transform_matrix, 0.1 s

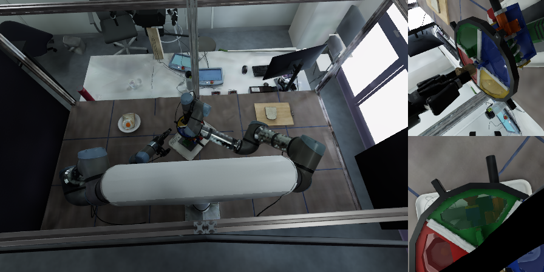R 553 53 303, 1 0 -100, -61 79 -1, 42. L 457 198 366, 78 -47 -41, -5 61 -79, 22. Camera -192 -6 1651, 42 -3 -91, -7 -100 0
right matrix: -0.790 -0.613 0.010 0.553 -0.613 0.790 0.000 0.053 -0.008 -0.006 -1.000 0.303; gripper: 0.042
left matrix: -0.622 -0.053 0.781 0.457 -0.641 0.607 -0.469 0.198 -0.449 -0.793 -0.411 0.366; gripper: 0.022

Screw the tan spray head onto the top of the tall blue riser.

right matrix: -0.791 -0.612 0.009 0.553 -0.612 0.791 -0.002 0.053 -0.005 -0.007 -1.000 0.305; gripper: 0.003
left matrix: -0.622 -0.053 0.781 0.457 -0.641 0.606 -0.470 0.198 -0.449 -0.793 -0.411 0.366
